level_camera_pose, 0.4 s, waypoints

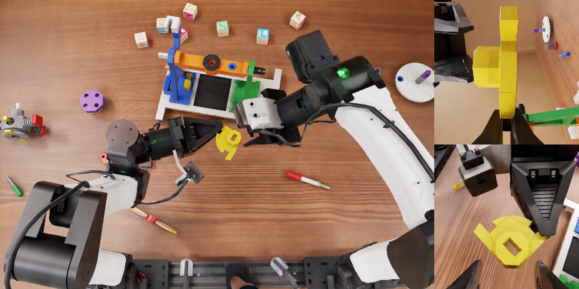R 52 663 228, -70 70 -14, -27 -9 96, 40. L -8 697 253, 96 0 27, -3 99 12, 8. Camera 886, -1 95 30, 100 1 0
R513666307430570486473491596040 L498674313596500527497599512008

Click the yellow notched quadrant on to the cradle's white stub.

R515662309429569489472487595039 L498674313596500527497599512000
